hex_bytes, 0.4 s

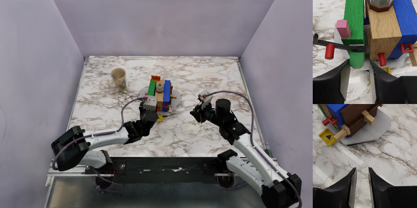R 196 786 409, -60 43 68, 75 1 66, 21. L -28 815 441, 14 29 95, 99 3 -16, 32. Camera 951, 1 87 50, 100 -1 0

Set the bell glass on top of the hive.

8007EF803809804806BE07FF8777FE89E8137D49DF
